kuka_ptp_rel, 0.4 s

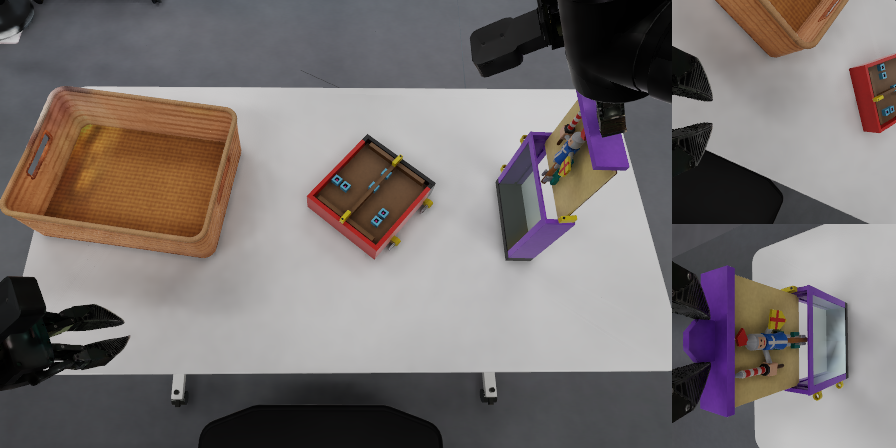R joints -133 -30 140 -90 -17 44 83, 532 -363 348, 0 -50 -87, 100 -1 0, 40. L joints 74 61 57 -144 36 36 -40, 267 296 160, 29 -49 -82, -86 -52 0, 21. Camera 146 -6 872, 39 -1 -92, 2 -100 2

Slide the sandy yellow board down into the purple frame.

R: PTP_REL {A1 3.63, A2 0.06, A3 -0.32, A4 -0.45, A5 -0.35, A6 2.27, A7 -3.22}
R: GRIP(0.0)
L: GRIP(21.3)
